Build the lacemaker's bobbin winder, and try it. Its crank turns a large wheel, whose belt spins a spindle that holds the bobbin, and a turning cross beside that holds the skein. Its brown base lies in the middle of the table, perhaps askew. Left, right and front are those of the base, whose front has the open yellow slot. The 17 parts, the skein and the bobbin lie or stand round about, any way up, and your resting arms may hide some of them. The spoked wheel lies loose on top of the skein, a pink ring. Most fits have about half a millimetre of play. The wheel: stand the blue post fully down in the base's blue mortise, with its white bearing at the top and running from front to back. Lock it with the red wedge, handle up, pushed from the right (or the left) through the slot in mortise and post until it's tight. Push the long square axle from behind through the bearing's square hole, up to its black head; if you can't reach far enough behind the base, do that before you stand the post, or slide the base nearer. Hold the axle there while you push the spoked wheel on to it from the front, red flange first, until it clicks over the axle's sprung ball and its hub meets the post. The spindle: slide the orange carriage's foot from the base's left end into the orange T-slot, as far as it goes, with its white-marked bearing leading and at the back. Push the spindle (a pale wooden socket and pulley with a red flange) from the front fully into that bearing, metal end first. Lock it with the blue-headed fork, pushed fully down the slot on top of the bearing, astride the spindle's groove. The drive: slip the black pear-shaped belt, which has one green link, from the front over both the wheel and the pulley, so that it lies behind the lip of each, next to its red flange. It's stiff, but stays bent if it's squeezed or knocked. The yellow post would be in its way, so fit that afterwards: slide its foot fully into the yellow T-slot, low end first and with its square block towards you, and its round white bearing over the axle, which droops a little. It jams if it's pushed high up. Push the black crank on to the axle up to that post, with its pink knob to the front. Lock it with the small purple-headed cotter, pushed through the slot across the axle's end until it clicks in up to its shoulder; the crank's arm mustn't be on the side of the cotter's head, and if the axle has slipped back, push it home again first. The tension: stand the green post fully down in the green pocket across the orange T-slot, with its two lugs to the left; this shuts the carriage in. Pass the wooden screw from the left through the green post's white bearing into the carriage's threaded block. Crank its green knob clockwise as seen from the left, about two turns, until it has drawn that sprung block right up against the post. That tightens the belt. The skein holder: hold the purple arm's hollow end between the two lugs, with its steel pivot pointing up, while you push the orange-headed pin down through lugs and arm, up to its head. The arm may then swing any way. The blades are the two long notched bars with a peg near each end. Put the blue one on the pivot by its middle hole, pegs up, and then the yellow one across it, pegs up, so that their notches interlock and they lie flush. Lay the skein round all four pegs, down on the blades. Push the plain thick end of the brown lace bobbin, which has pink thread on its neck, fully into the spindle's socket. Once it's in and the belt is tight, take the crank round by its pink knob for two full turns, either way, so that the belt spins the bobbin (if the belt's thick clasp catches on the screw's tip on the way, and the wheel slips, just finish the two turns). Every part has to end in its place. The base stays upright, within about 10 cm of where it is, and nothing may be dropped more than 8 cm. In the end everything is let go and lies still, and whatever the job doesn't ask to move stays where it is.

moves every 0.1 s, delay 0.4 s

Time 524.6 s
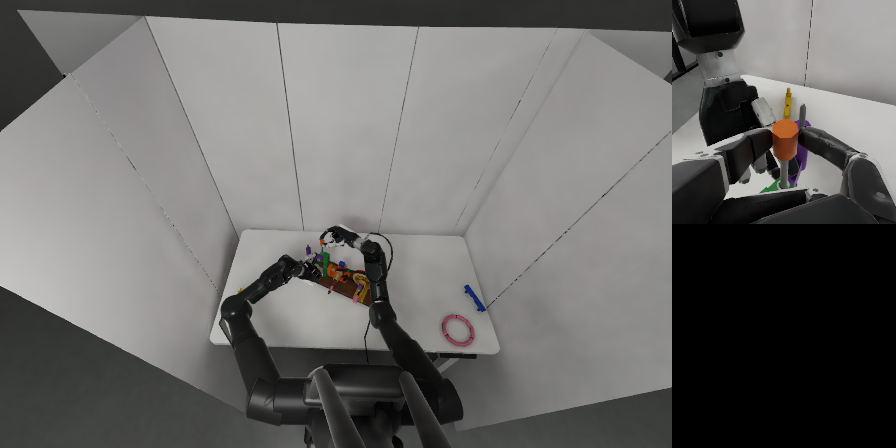C550 R491736426411531468465499594017e548740351 L484763426551504586493600499018e422726348

R499502500
hold
hold
hold
hold
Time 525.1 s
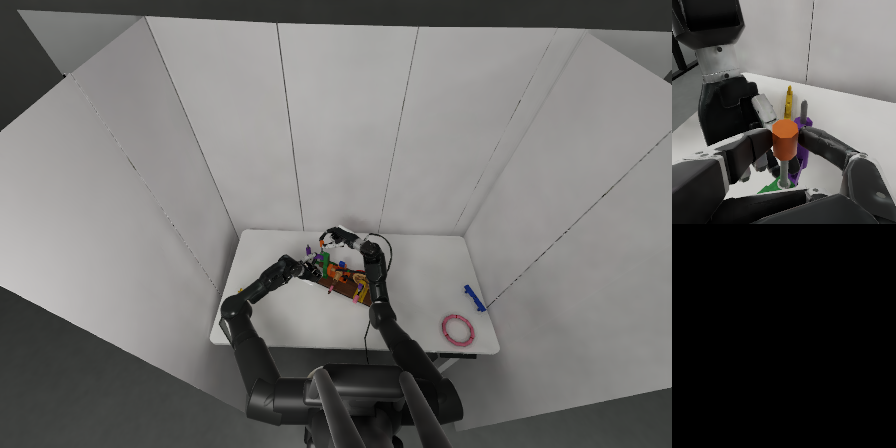C550 R491738426411532467465499594017e548740351 L484763426551504586493600499018e422726348

R501501500500502500490
R501501500501505500490
R502503500500501500490
R502503499500497501490
R501502500500494501490
R500503500500492500490
R499503500500498499490
R498503500500504499490
R499504499500507500490
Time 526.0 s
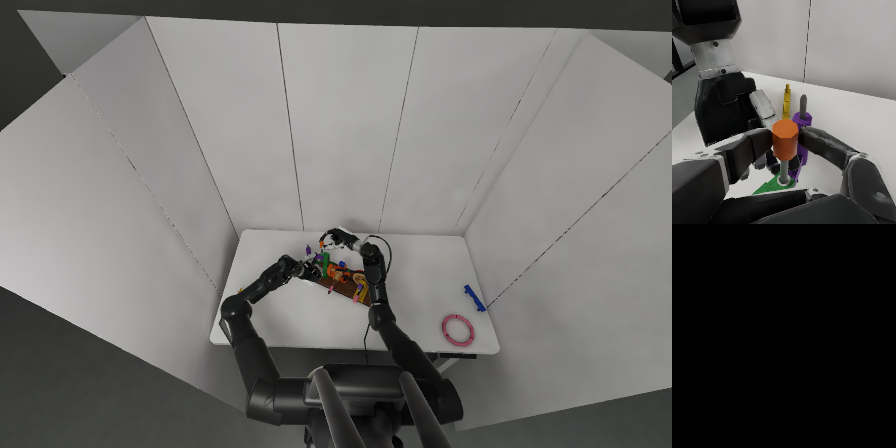C550 R491740426411532468466499594017e547742350 L484763426551504586493600499018e422726348

R500504499501506500490
R501504499500501500490
R502503499500496501490
R501500499500496501490
hold
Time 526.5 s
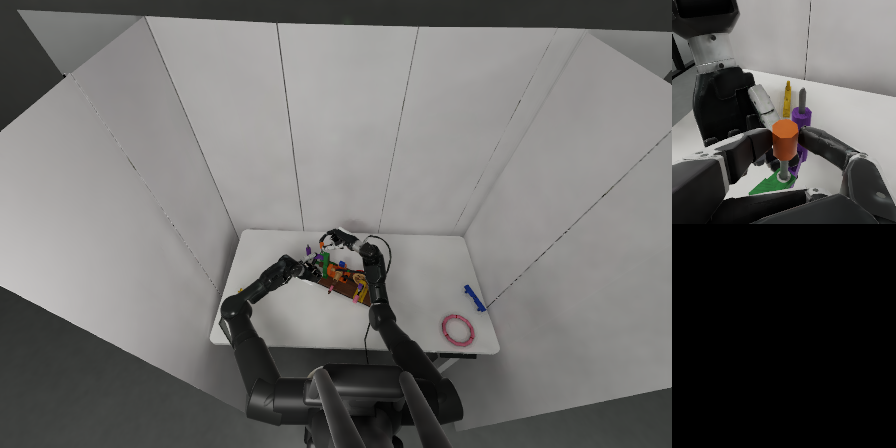C550 R491741426411532469467500594017e548742350 L484763426551504586493600499018e422725348

hold
R500498499
R500499499
hold
hold
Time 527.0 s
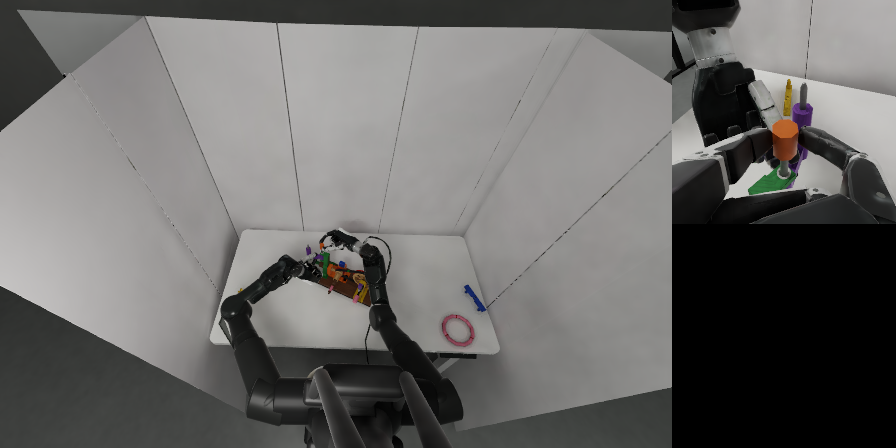C550 R491743426411532468466499594017e548742350 L484763426551504586493600499018e422725348

hold
R499502499
R498505499
R498509499 L500500500500500500519
R498513499 L500500500500500500519
R498515499 L500500500500500500513
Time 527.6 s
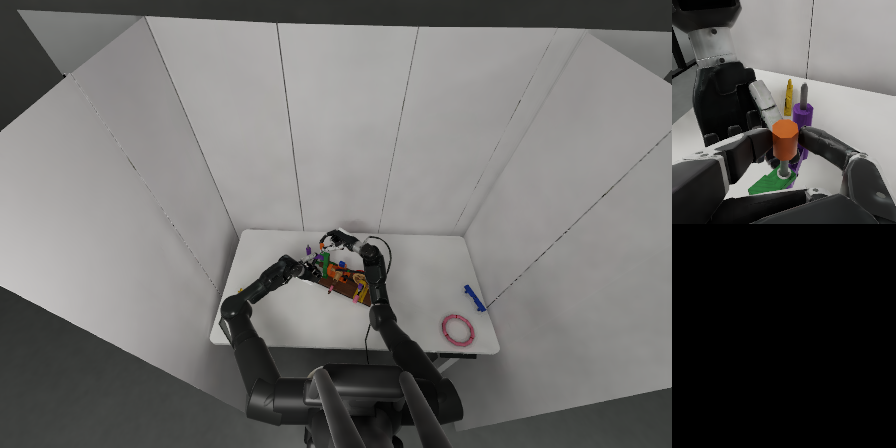C550 R491743426411532467465499594017e548742350 L484762426551504586493600499018e422725348

R499516500 L500499500500500500505
R500515500
R500513500
R500511500
R500512500499501499490
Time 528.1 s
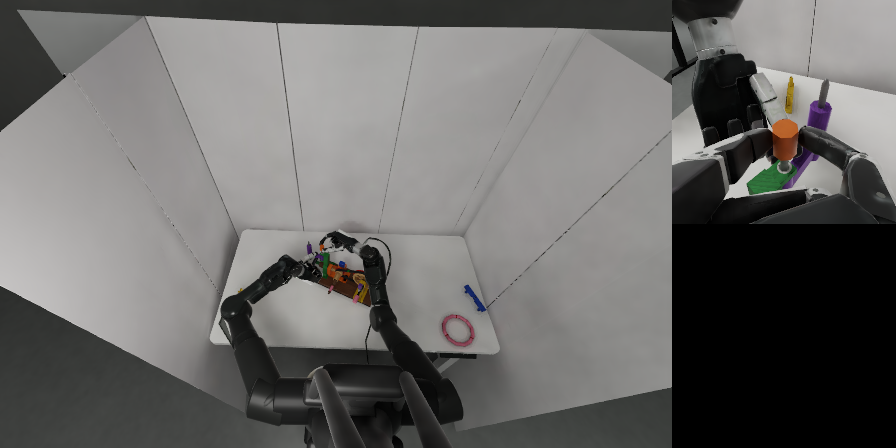C550 R491746426411532467464499593017e549743350 L484763426551504586493600499027e422725348

R500512501
R500512501
R500511500499501499490
R501511500
R501511500
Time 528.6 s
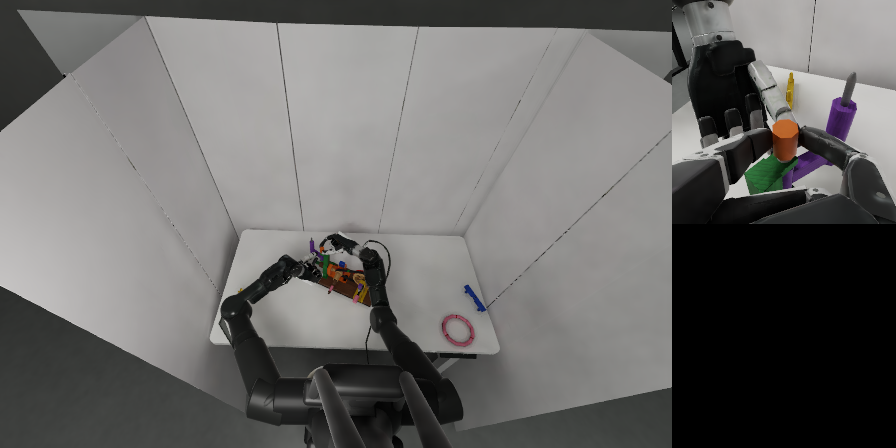C550 R491749426411532467465499593017e549744349 L484763426551505586493600499027e422725348

R501510500
R501510500
R501510500
R501510500
R501510500
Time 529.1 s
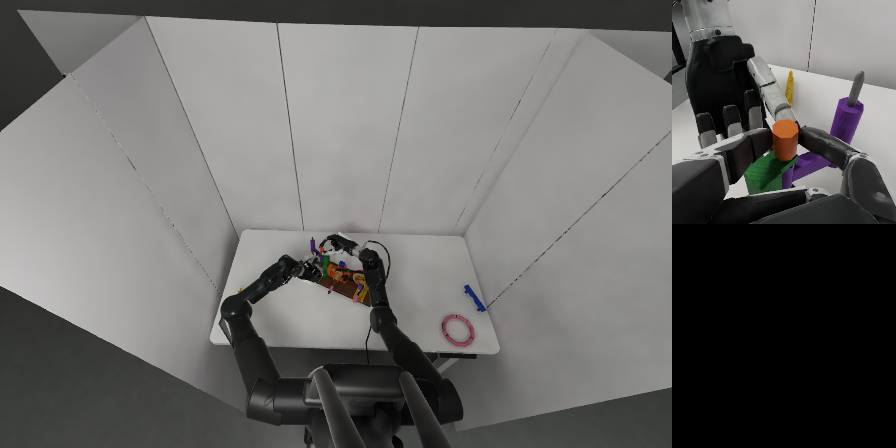C550 R491750426411532467464498593017e549745349 L484762426551505586493600499027e422725348

R500510500
R500506500
R501506499
R501506499
R501506500
R501506500
R501506500
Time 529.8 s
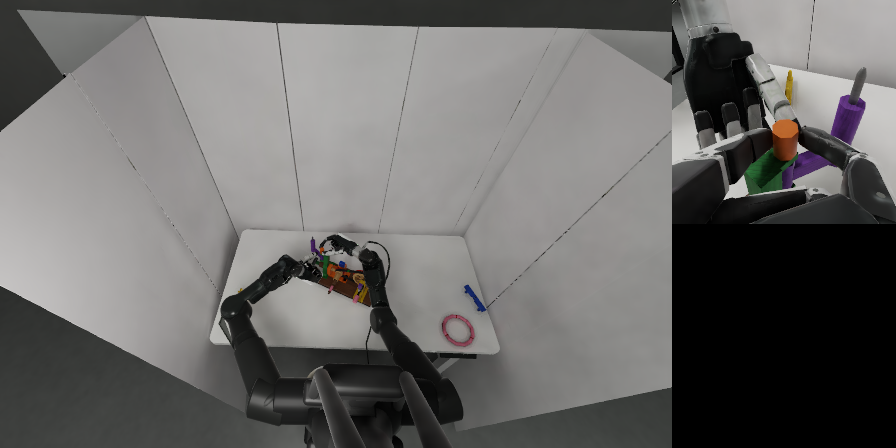C550 R491751426411531467465498594017e549745349 L484762426551505586493600499027e422725348

R501506500
R501506500
R501506500
R501506500
R500504500499501499519
R500501500500500500519
R500502500500500500513
R499494501502500501505
R499494501
R499494501
R499494501
R499494500
R499495500
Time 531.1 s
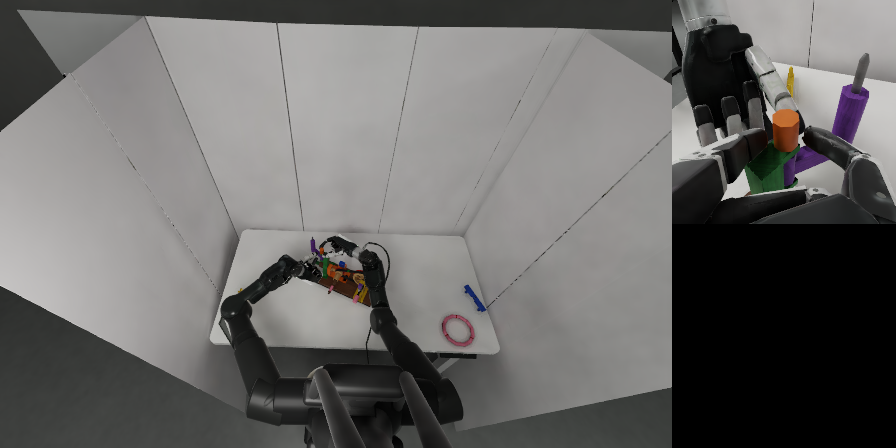C550 R491753426411532467465500594025e549745348 L484762426551505586493600499027e422725348

R499495501
R499496501
R500496501
R500496501
R499497500
R499498500
hold
L498499498
L495496497
L487492493
L480488491
L469478491505499501500
L462472492509497503500
L452464492515496504500
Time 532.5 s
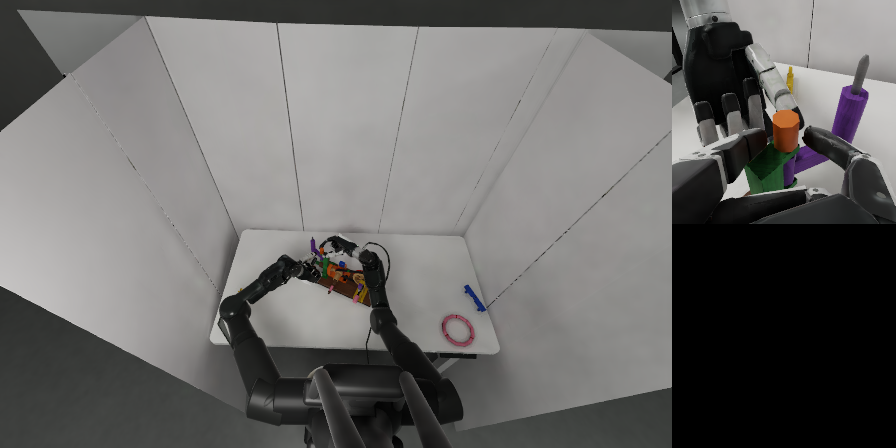C550 R491753426411532467465499594026e549745348 L482762425551505586493600498028e420725347

L445458493521495505500
L439455493523494506500
L438456491523493507500
L442458492522493506500
L447462492520494506500
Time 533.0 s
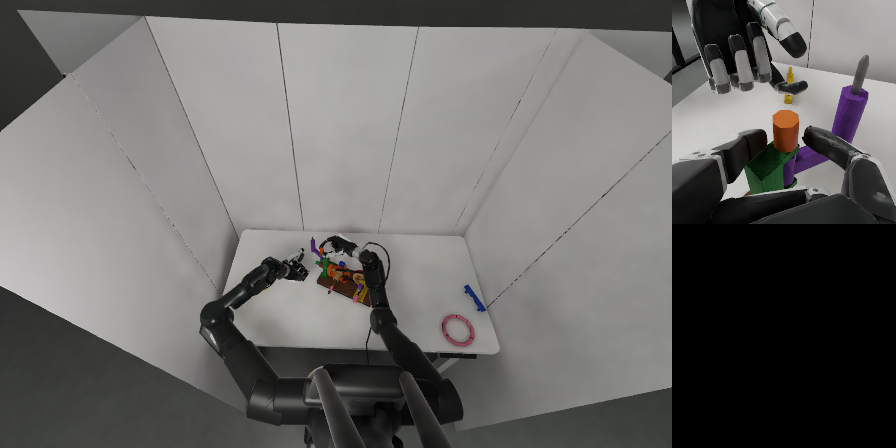C550 R491753426411532467465499594026e549745348 L467748423549493587490599514028e408719339

L460476493514496504500
L471487495508497503500e491504481
L486497497503499502500e497506491
L495502498
L499505499
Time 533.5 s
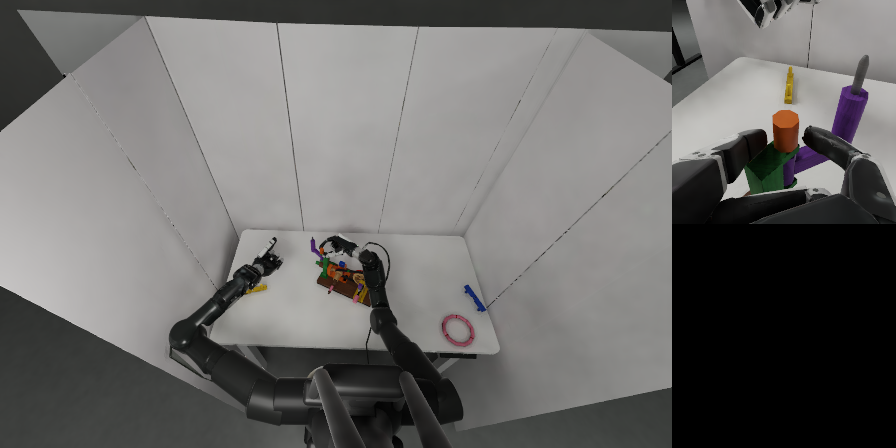C550 R491753426411532467465499594026e549745348 L442725422542462583480585549028e394714322

L500503500
L500503500
L501502500
L501502500
hold
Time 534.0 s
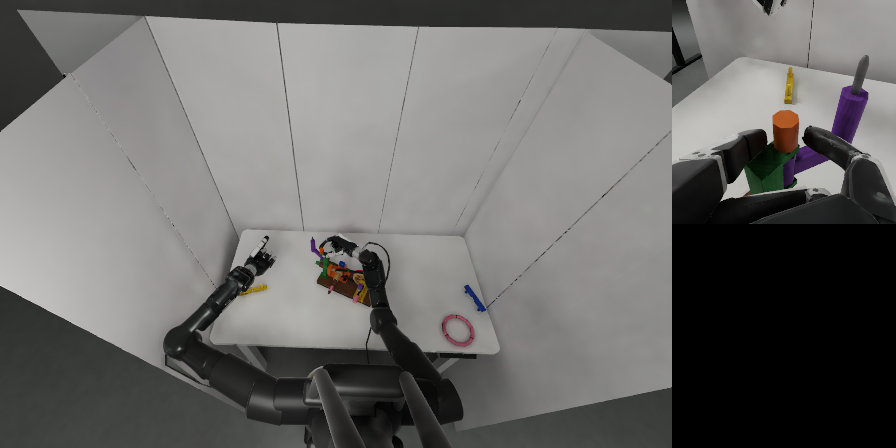C550 R491753426411532467465499594026e549745348 L437722421542458581478582553028e392715318

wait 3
R501496501
R503492502
R506483504
R510477506
R518470511505502500500
R524466515509505500500
R535463519515510501505
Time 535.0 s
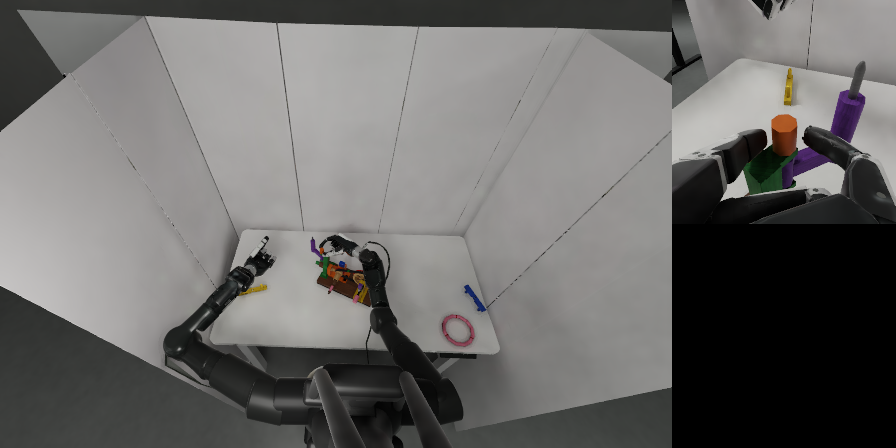C550 R491751426411532467465500594026e549745349 L437723421542459581477582553028e392715318

R542461520519513502505
R547460517522514502505
R549459513523514502500
R548457507523515503500
R547455502523515503500
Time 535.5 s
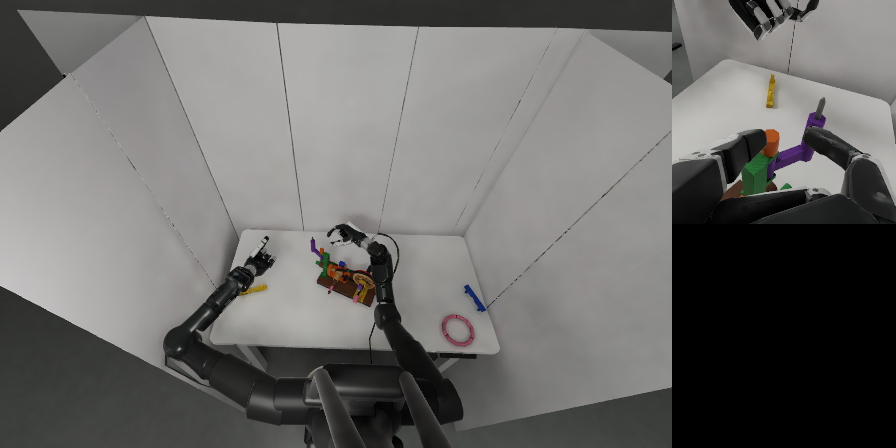C550 R501735432409535480473485595027e553743351 L437723421542459581477582553028e392715318

R546457494520514503500e516514493
R546458490518514504500e515513493
R548466484512515505500
R548474478508515506500
R555488477501516507500
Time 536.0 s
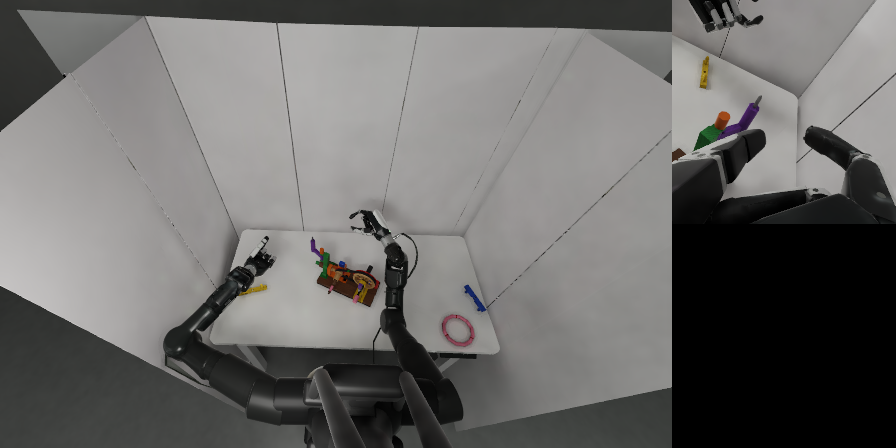C550 R523712436407532516497448586028e559749348 L437723421542459581477582553028e392715318

R560500477495517507500
R560515479490516507500
R558523480488515507500e478506490
R557529483487515507500e472500494
R551530483487513508500
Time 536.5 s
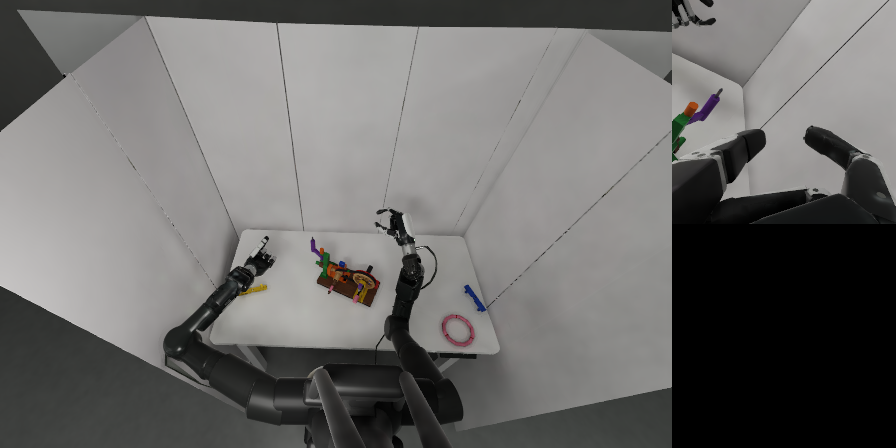C550 R547698427412520544523438575028e562754344 L437723421542459581477582553028e392715318

R551530484488513506500
R555532484487514505500e499499501
R554535484487513504500e504500501
R552534484488512503500
R551536484487512502500
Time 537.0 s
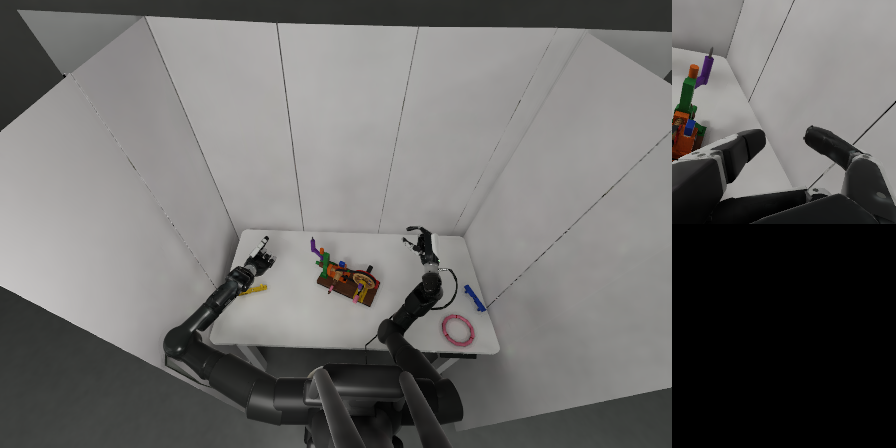C550 R575711418425524561548458577028e558757341 L437723421542459581477582553028e392715318

R555539484486513501500
R555539482487513501500e516504499
R554539482488513501500e514502499
R553538482488512500500
R553538481488511499500
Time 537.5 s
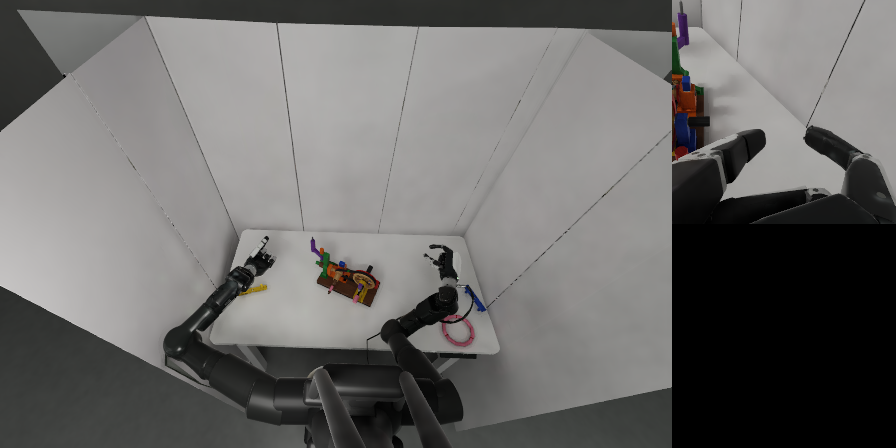C550 R599728410437535569566477571028e561758340 L436723421542459581477582553028e392715318

R554539479488512498500
R555541479487512498500e516502498
R554542480488511498500e514499500
R551540482490511500500
R550540484490510499500
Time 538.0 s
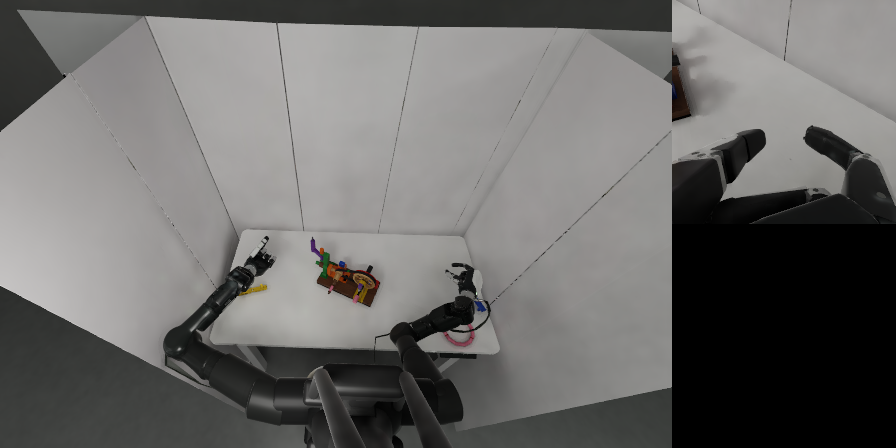C550 R624745401452548573580490559028e570761338 L436723421542459581477582553028e392715318

R551542483490510498500
R546543484490509498500e517500497
R541543485491508499500e514498499
R524538492495504501500
R512534497497502501500
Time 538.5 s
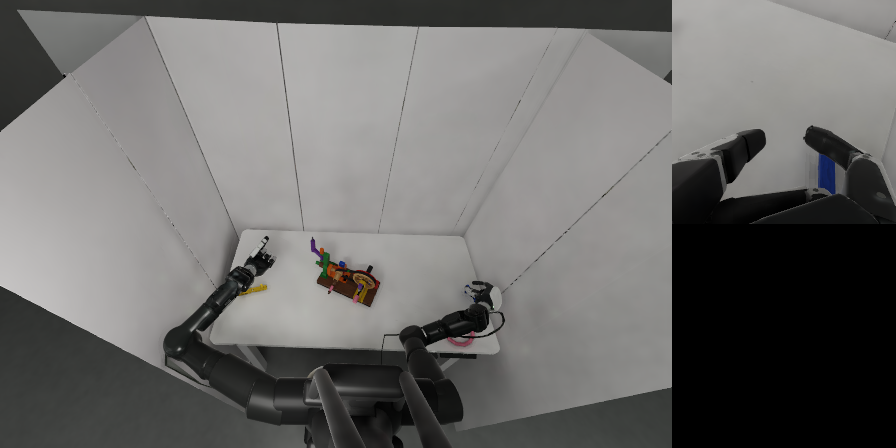C550 R649763392467562571590497544028e578762336 L436723421542459581477582553028e392715318

R504526499
R500520498
R499510498e497498503
R500505498e498497504
hold
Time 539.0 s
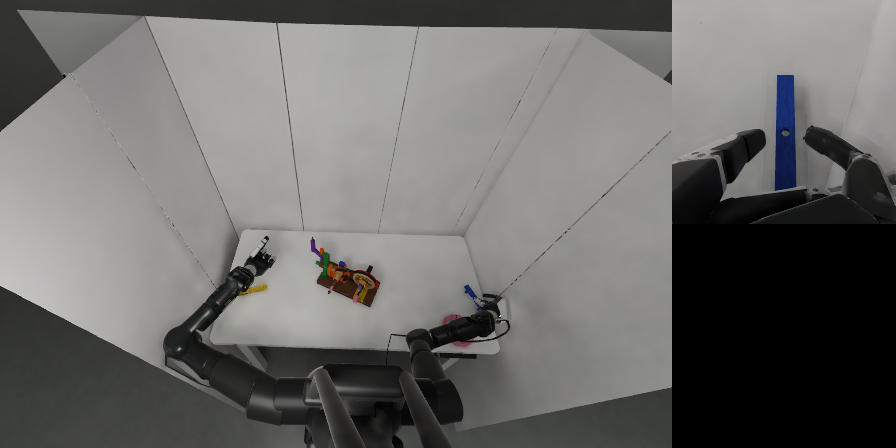C550 R663780387475569568594499535028e583763334 L436723421542459581477582553028e392715318

R498501501
hold
hold
hold
hold
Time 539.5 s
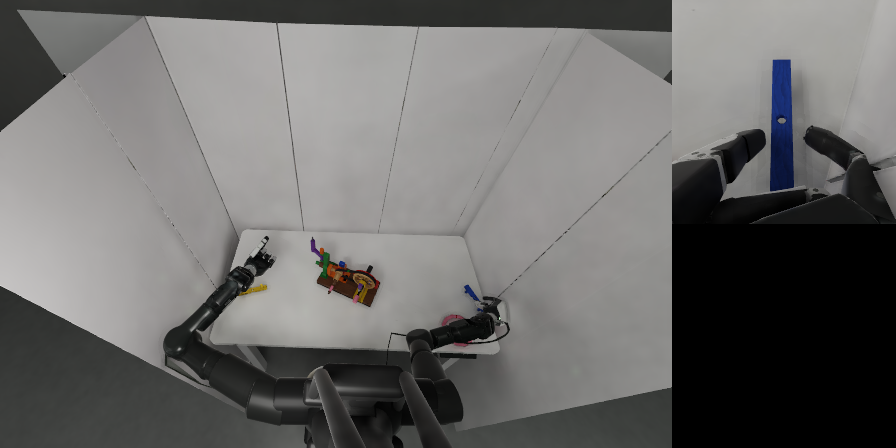C550 R664783386476570568594499535028e583763334 L436723421542459581477582553028e392715318

R500503500
R500506501
R500508501499500500500
R499509500
R499509500
R500507499
R500506499
R501506499
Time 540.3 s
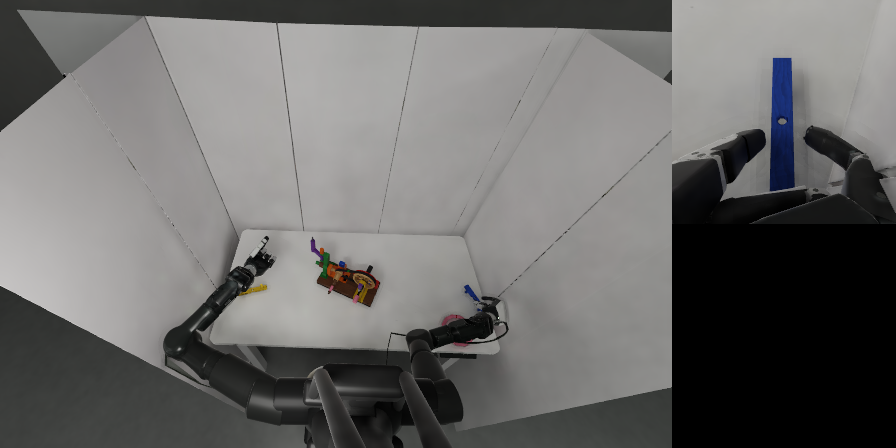C550 R663785387475570567594500535028e583763334 L436723421542459581477582553028e392715318

R500505499
R500503499e499498502
hold
hold
hold
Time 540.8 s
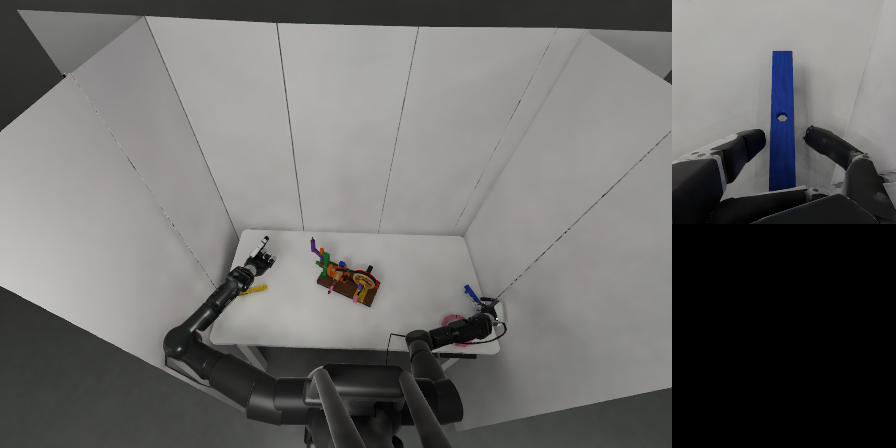C550 R663787387475570567594500535028e583764334 L436723421542459581477582553028e392715318

hold
R501501500500500500495
R501502500500500500495
R501502500500500500490
R502502500500500500492
R502501500500500500480
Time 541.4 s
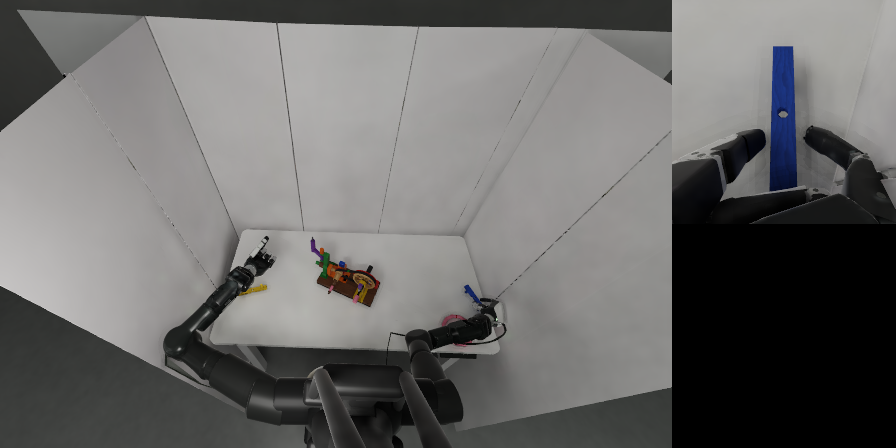C550 R663788387475570567594500535028e582763334 L436723421542459581477582553028e392715318

R501500499500500500483
R501500499500500500487
R501500499500500500487
R501500499500500500487
hold
